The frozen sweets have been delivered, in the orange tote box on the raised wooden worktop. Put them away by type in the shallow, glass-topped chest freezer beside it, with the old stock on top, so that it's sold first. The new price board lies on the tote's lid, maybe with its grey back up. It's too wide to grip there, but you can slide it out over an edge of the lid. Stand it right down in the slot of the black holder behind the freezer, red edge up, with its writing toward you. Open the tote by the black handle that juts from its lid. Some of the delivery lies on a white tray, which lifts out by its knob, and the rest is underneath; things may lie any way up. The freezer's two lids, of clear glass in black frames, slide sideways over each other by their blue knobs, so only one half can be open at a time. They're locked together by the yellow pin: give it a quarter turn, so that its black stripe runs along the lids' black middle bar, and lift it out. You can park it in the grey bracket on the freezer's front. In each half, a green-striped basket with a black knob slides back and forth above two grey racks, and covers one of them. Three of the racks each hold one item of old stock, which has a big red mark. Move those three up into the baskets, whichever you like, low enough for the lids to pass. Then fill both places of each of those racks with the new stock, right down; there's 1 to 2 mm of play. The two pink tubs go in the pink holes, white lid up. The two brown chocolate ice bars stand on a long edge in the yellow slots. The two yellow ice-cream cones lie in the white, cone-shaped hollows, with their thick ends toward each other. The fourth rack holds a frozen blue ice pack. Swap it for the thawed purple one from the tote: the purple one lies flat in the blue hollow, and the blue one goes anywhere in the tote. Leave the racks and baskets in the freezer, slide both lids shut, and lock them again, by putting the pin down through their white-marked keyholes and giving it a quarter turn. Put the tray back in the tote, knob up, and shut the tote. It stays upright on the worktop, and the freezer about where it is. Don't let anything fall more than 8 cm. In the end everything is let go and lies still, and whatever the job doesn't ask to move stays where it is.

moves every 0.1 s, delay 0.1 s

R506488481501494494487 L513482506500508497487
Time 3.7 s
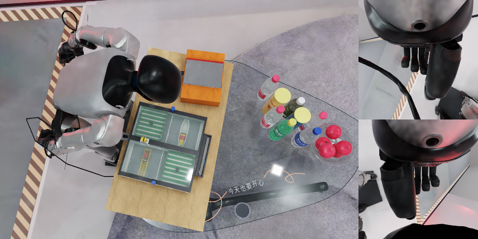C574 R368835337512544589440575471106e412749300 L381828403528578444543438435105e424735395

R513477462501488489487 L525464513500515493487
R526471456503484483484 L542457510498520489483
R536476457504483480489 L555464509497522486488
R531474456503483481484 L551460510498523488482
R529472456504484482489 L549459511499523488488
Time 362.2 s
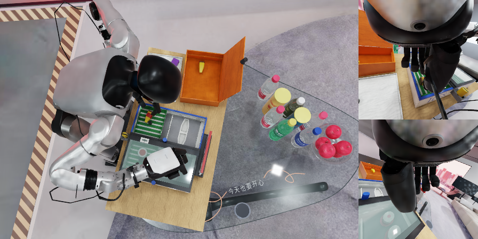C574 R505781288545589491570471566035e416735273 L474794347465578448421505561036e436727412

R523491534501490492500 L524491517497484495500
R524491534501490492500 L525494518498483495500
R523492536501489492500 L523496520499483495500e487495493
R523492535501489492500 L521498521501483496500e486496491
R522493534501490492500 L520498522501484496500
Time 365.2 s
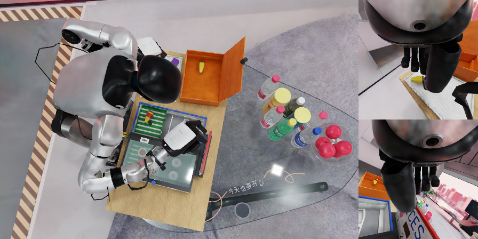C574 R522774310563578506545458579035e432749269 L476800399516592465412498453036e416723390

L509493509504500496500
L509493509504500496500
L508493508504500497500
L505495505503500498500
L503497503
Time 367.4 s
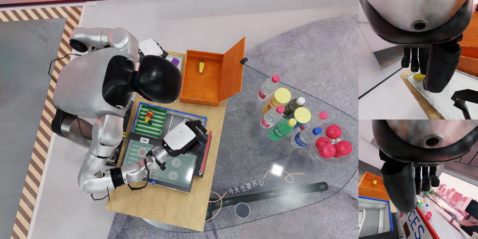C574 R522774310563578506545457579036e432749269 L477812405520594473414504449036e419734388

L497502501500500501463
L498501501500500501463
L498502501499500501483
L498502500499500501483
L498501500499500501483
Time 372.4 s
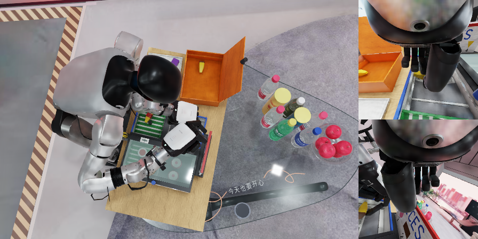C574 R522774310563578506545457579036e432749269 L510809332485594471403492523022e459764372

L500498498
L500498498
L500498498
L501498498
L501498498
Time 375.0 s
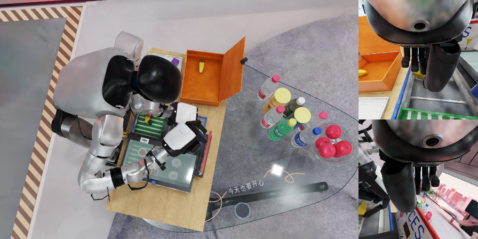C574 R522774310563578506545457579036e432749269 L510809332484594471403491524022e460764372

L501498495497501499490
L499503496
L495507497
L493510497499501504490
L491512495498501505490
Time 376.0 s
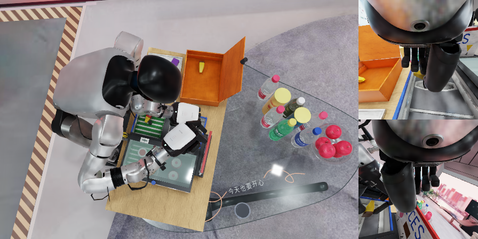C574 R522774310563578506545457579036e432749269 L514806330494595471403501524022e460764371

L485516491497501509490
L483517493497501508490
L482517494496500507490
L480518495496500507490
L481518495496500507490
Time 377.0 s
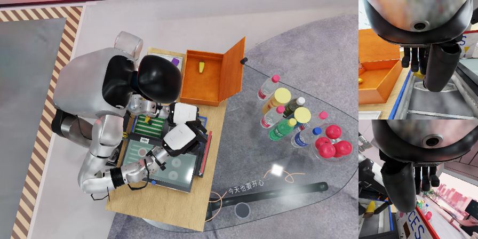C574 R522774310563578506545457579036e432749269 L514806330502595469404510525022e457764372

L482517496498500511490
L483517496497500510490
L483517496497500510490
L484516496498500510490
L488512497499500508490
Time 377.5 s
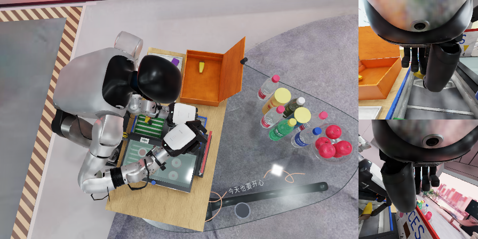C574 R522774310563578506545457579036e432749269 L512808330498595468403507525022e457764372

L491509498499500506490
L493507499499500504490
L494506499500500504490
L494506500500501504490
L494506501501501503490
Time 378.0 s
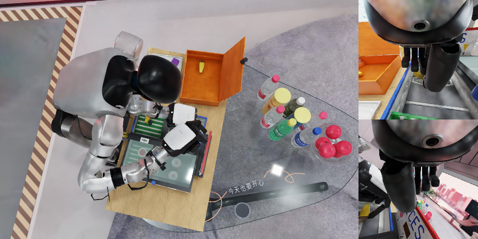C574 R522774310563578506545457579036e432749269 L511809329496594466403505524022e457764372

L495506502501501503490
L495506502
L495506502
L495505502
L495505502
L495506502501500503490
L495505502
L495505502
L494503502
L493500502
L494497502
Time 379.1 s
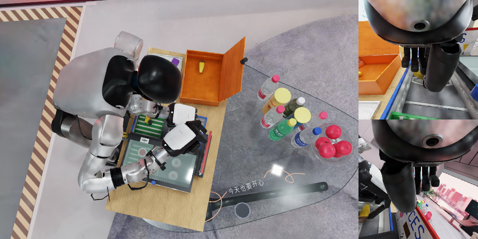C574 R522774310563578506545457579036e432749269 L511809329495594466403504524022e457764372

L495495503
L501492502
L503493501
L504495501
L505495501500500497490
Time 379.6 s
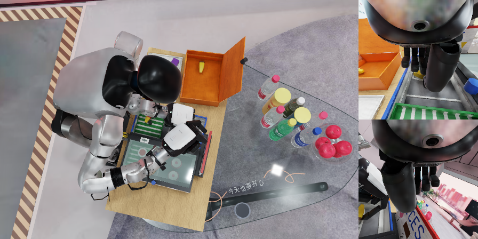C574 R522774310563578506545457579036e432749269 L508809329491594467403499525023e457764372

L505495501500500497490
L505495501500500497490
L504496500500500497490
L503497500
L502498500
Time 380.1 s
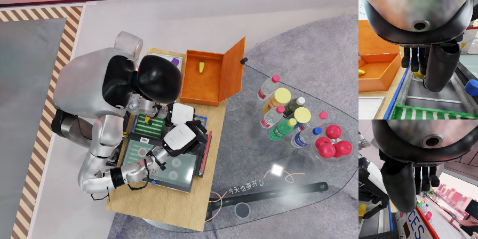C574 R522774310563578506545457579036e432749269 L509808329492594467403501525023e457764372

L502499500
hold
hold
hold
hold
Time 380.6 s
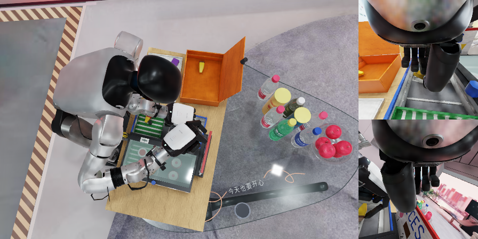C574 R522774310563578506545457579037e432749269 L509808329493594467403502525023e456764373

L501502500499501498490
L501503501498502495490
L499505500498502497490
L498506499
L499505499
L499506500
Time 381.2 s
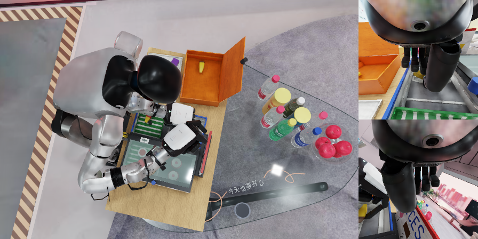C574 R522774310563578506545457579037e432749269 L510809329497594465404507527023e456764374

L499507501499500501490
L499507501
L499505501
L500502501
L500502501
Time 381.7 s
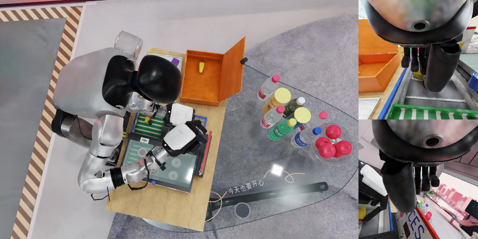C574 R522774310563578506545457579037e432749269 L509811329496593464404507528023e456764374

L499502502
L499502501
L499501501
hold
L499501501500499501527
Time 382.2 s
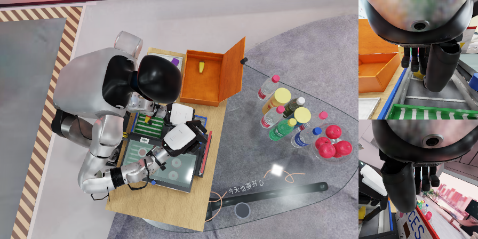C574 R522774310563578506545457579037e432749269 L509811329496593464404507528023e456764374

L499501501500499501527
L499501500500500501516
L499501499500500501506
L498501500500500501505
L499501501500500500505
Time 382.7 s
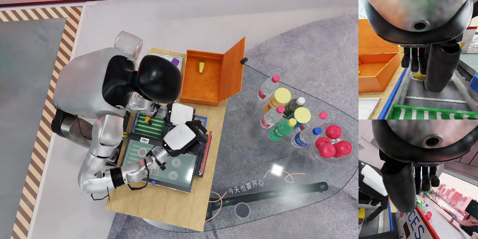C574 R522774310563578506545457579037e432749269 L510811329496593464404507527036e455764374

L499501500500501500505
L499501501500500500505
hold
hold
hold
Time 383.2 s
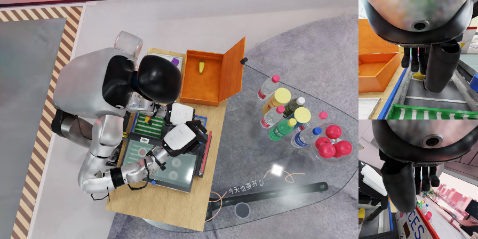C574 R522774310563578506545457579037e432748269 L510811329497593464404507527036e455764375

hold
R502497485498503503500 L499491500499500498500
R504493471496505506500 L499482500498500495500
R505491468496505507500 L501477499497500493500
R506489466496506507500 L506470497496500490500
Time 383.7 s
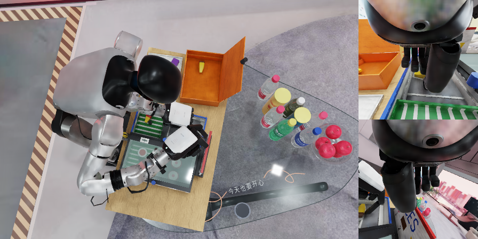C574 R523773303559581501549464579037e433745266 L508809330497593463404508527036e454764376

R507489461495508507500 L507467498496501490500
R506490463495507506500 L506469498496501490500
R504493476497505503500 L510469509495500494500e491496514
R503496487499503501500 L514468519494498497500e492495522
R502498493 L514473516495499498500
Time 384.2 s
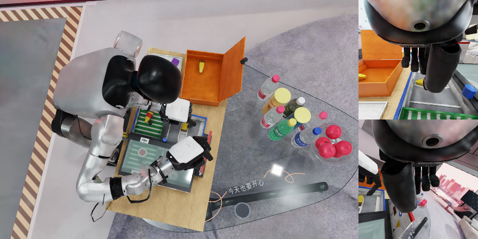C574 R524770293552585492557472577037e434739263 L508799334501591458404513526037e453762381

R502499494 L520477521495498500500
R502499494 L518486527495498505500
R502499495 L520488535494497508500
R501499496 L516489522494497505500
R501499498 L516489521495497504496
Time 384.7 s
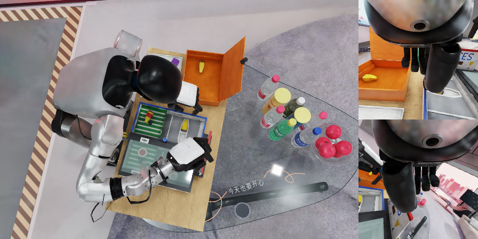C574 R525770292552585492558472577037e434739262 L514795346494588454403506523037e456759393

L518491529497497505500e510487524
L521491538498497506500
L517490524497497503500
L518490524498497500500
L520491531501497499500
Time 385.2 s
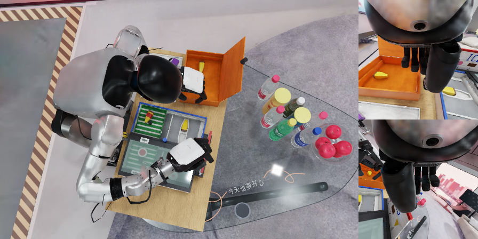C574 R525770292552585492558472577037e434738262 L517795357485586451402495521037e459753403

L521492540503498499500
L521489526501498497500
L521490526503498495500
L522491533506499494500
L521494541508499494500
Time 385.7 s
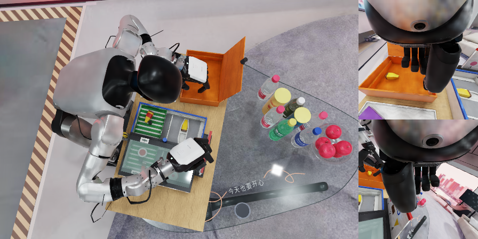C574 R525770291552585492558472577037e434738262 L519797372482588457402489519037e458746410

L522491530506499493500e494492505
L522490525505499493500e495496502
L520491525506499493500
L518492526506499494500
L517491522505499494500
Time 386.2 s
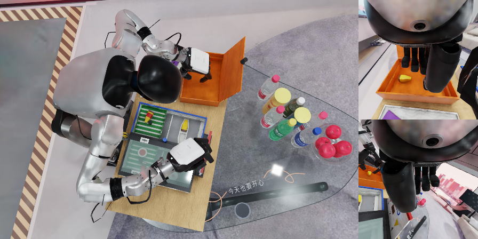C574 R525770292552585492558472577037e434738262 L521798382482592464402488518037e455742412

L517490519504499494500
L517490517504499494500
L516490515503499494500
L516490515503499494500
L516490514503499494500
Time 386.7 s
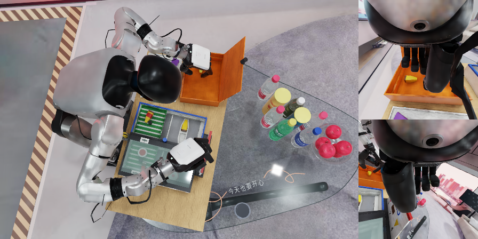C574 R525770292552585492558472577037e434738262 L522798387483593467402488518037e455741413

L516489514504499494500
L515489512503499494500
L515489510502499494500
L515489508502499494500
L514489507501499494500
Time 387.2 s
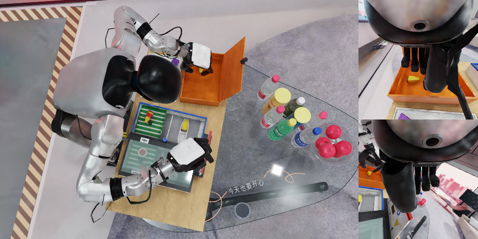C574 R525770292552585492558472577037e434738262 L523798388483594469402488519037e455740414

L514489506501499494500
L514489506501499494500
L510491505501499496500
L507494503
L504497501
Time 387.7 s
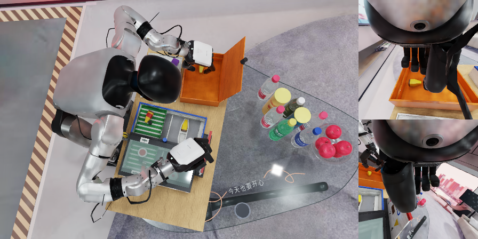C574 R525770292552585492558472577037e434738262 L526796390487595470402492518037e455740414

L502498500
hold
hold
hold
hold
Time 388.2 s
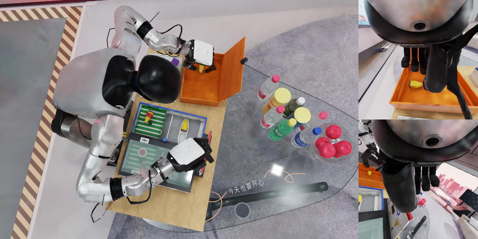C574 R525770292552585492558472577037e434738262 L526796390488595470402493518037e455739414

L503503514504500500500
L506505528507500499500
L508506539509500499500
L506519531507500499500
L505530522505500499500
L501531513
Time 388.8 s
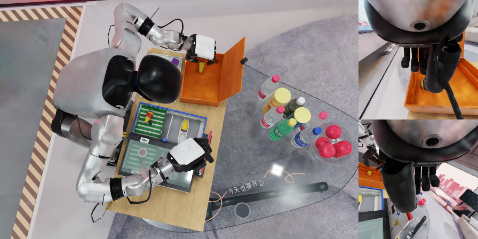C574 R525770292552585492558472577037e434738262 L530800401491597479402494517037e456738415

L497520507
L496510502
L498511500
L499517500
L498521501
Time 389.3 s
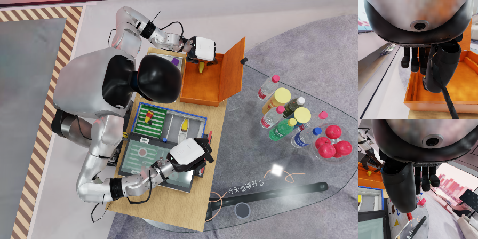C574 R525770292552585492558472577037e434738262 L530807403490598480402494517037e457741413

L496524501
L496517500
L496510500
L497504500501501501463
L498503499500500501463
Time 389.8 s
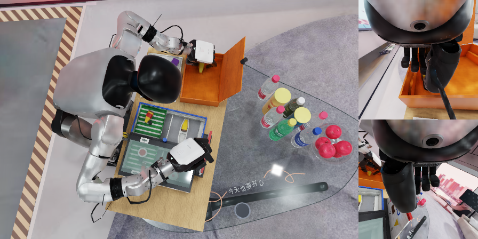C574 R525770292552585492558472577037e434738262 L530812403490598481402493517022e458744411

L498503499500500501482
L498503499500500501482
L497503500500500501482
L497490500
L497478500
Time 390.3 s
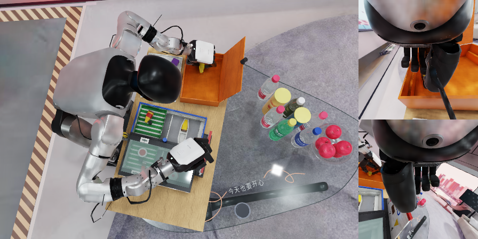C574 R525770292552585492558472577037e434738262 L529812403490598481402493518023e457743412

L497469491498499500490
L504462482496497497490
L502470471494496496490
L500479465493495495490
L499486462493494494490
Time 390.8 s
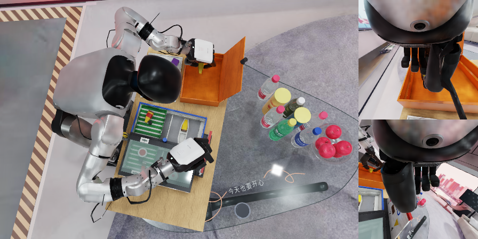C574 R525770292552585492558472577037e434738262 L528801395492596474401495513023e455742412

L497492473495496497490
L497491473496497497490
L496491468495497497490
L496489459492496495490
L497491472495497496490
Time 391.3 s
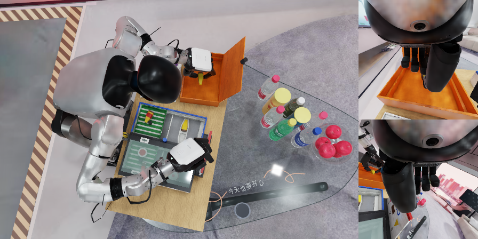C574 R525770292552585492558472577037e434738262 L526798380498593464400500506023e456749407

L494492472495499497490
L493491467495501497490
L492489458493501497490
L495491471496501497490
L492491471496503497490
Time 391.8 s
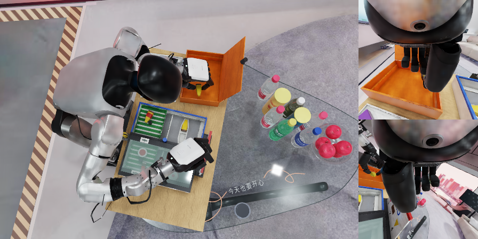C574 R525770292552585492558472577037e434738262 L524795367501590457400503504023e456755400

L490491466495505498490
L488489457493506498490
L492491470495505498490
L491491470496506498490
L488492464495508498490
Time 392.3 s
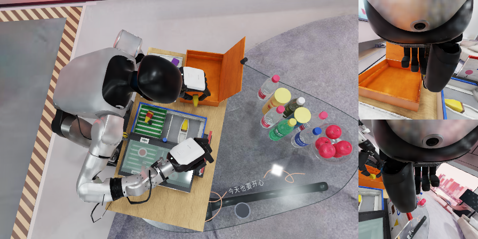C574 R525770292552585492558472577037e434738262 L520793356500587452400504508023e455759393

L486490457494509498490
L489493469496508499490
L489491468495508498490
L486491463494509498490e490503484
L484489456493510498490e488504480
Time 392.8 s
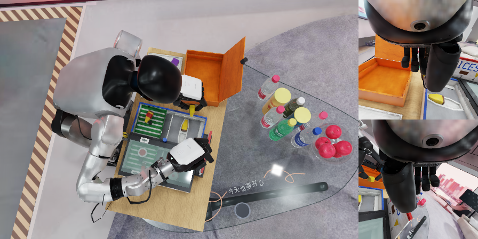C574 R525770292552585492558472577037e434738262 L516791343497584445402507516023e454761388

L489491467496508498490
L488497468497508499490
L485502462497509499490
L487501466497507499490
L489508475500505501490
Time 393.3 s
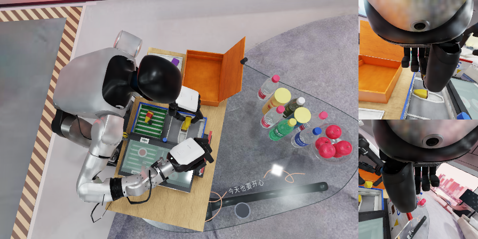C574 R525770292552585492558472577037e434738262 L512791331493582443403508524023e451762381

L492515481503504501490
L493520481504503501490
L491521481504503502490
L492513483501503502490
L493509485501503501490
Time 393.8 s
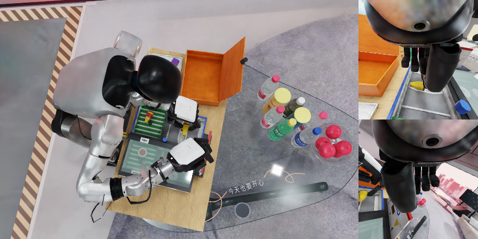C574 R525770292552585492558472577037e434738262 L510801328489586450403502525023e451763376

L494508485501503500490
L494508485
L495504486500503500490
L495502486e509502495
L493503486500503501490e510502495
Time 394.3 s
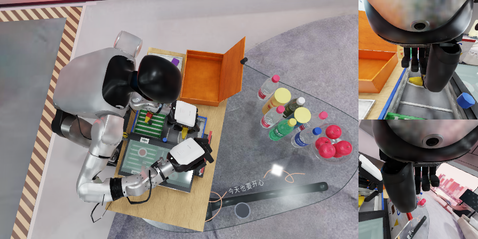C574 R525770292552585492558472577037e434738262 L511805326489588453403501525023e452763373

L490506486500503502490
L488508487500503503490
L486511488501504504490
L486509490501504504490
L486507492500503504490
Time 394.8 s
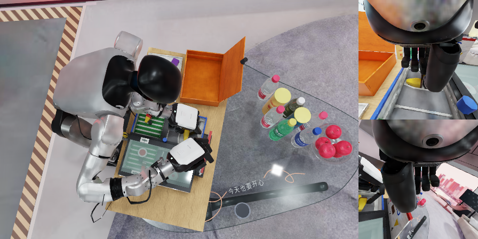C574 R525770292552585492558472577037e434738262 L512806324491588454403503525023e455764372

L486506493500503504490
L486505493500503504490
L486505494500503505490
L486505494500503505490
L486505494500503504490
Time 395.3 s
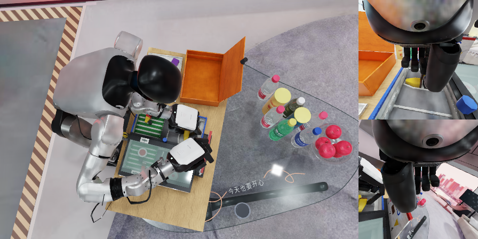C574 R525770292552585492558472577037e434738262 L512806323491588454403503525023e455764371

L486505494500503504490
L486505494500503504490
L486505494500503504490
L486505494500503504490
L486505494500503504490
L486505494500503504490
L486501494500503504490
L486496494500503504490
L484497492500503504490
L484498489499504503490
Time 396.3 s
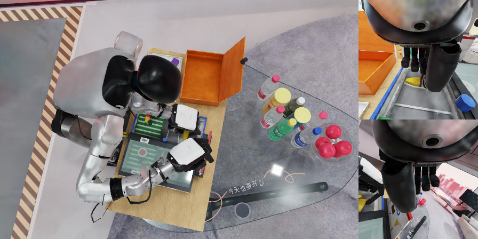C574 R525770292552585492558472577037e434738262 L511806324488589455403500525023e455764371

L487501489498503501490e503500500
L489504489498504501490e505501500
L489506488498504501490
L488509490499504503490
L486509492500504504490
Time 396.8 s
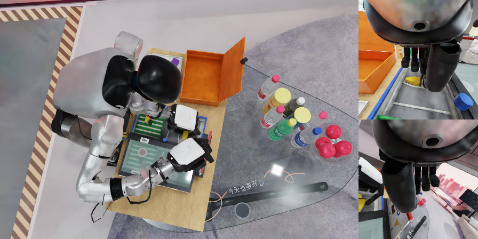C574 R525770292552585492558472577037e434738262 L512806323492588454403504524023e456764371

L484509493500504505490
L483508493500503506490
L482508494500503506490
L482508494500503506490
L483508494500504506490
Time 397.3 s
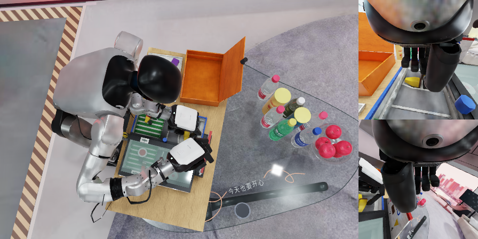C574 R525770292552585492558472577038e434738262 L512806323493588454403505524023e456764371

L482509494500504506490
L482508494500504506490
L483508494500503506490
L482508494500503506490
L483508494500503506490
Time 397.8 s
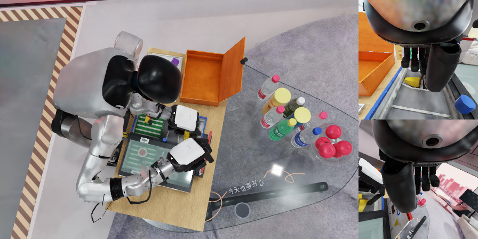C574 R525770292552585492558472577038e434738262 L512806323493588454403505525023e456764371

L482508494500504506490
L482508494500504506490
L482508494500504506490
L482508495501503506490
L500500500500500500490
hold
L496501497
L494499495
L494497491499503500490
L494496491498503500490
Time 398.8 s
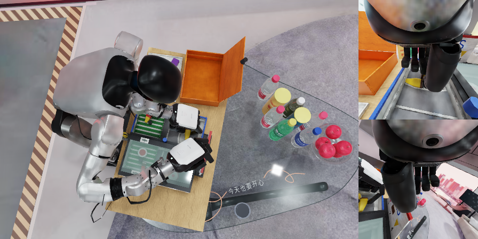C574 R525770292552585492558472577038e434738262 L513808325493589455403503522023e457764372

L494491491497504501490
L493486491496505502490
L492486492494505503490
L491487489492504503490
L491490487492503502490
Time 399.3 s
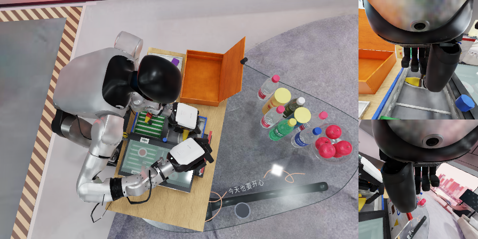C574 R525770292552585492558472577038e434738262 L511805324488586451403501526023e457764374

L490494488493502503490
L491495490494501502490
L494494491495501500490
L495497492495501500490
L494498490495502501490
